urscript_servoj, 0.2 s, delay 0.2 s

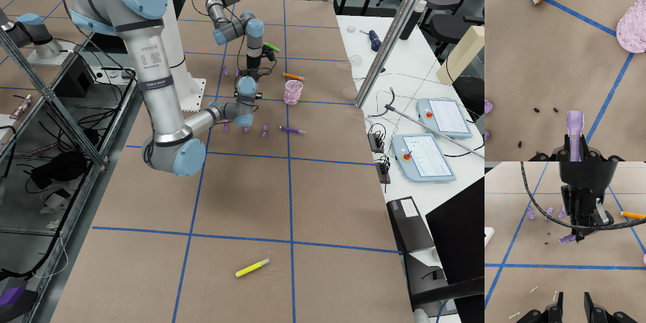R joints 31 -69 90 -27 120 -4, 386 -103 94, 0 64 -77, 100 -1 -1, 32. L joints -27 -136 -90 -87 -108 -96, 402 39 80, 0 0 -100, 42 -91 0, 16. Camera 419 -1125 1005, -3 56 -83, 100 7 1
servoj([0.5428, -1.2009, 1.5682, -0.4791, 2.0975, -0.0639]) # right
rq_move(161) # right
servoj([-0.4702, -2.3768, -1.5743, -1.5133, -1.8891, -1.6755]) # left
rq_move(208) # left

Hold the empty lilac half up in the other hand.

servoj([-0.4192, -2.5202, -1.4503, -1.5074, -1.8559, -2.6905]) # left
rq_move(255) # left
